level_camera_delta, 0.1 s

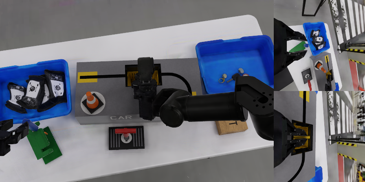R 23 1010 458, -3 71 71, 100 -1 5, 12. L -368 876 229, 10 82 56, 99 0 -16, 43. Camera 1118, 0 93 36, 100 0 0

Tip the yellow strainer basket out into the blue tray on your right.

R500508499500500500488 L500500500500500500501
